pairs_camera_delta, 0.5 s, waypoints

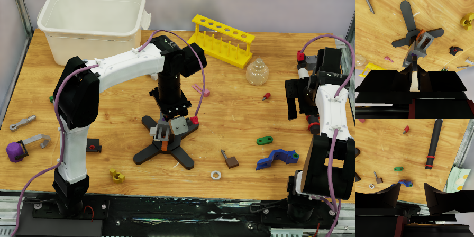R 350 -16 1375, -8 10 99, 99 -11 9, 67. L -33 -26 1381, 1 64 77, -92 31 -24, 11. Camera 1199, 0 -64 -77

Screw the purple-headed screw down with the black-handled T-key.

R: position x=+0 y=-1 z=+0 rotation rx=+0.3 ry=-0.2 rz=-0.3 | L: position x=+1 y=+0 z=+2 rotation rx=+0.2 ry=+5.2 rz=+7.1 grip=-11
